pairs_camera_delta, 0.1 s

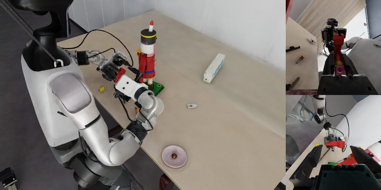R -71 -61 762, -58 -51 63, 58 -80 -12, 76. L -98 -57 783, 39 43 -81, -70 -43 -56, 15. Camera 624, 0 -73 -69

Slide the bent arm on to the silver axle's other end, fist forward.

R: position x=-5 y=-3 z=+8 rotation rx=-0.7 ry=+0.3 rz=-0.3 grip=+1 | L: position x=+0 y=+0 z=+0 grip=-15
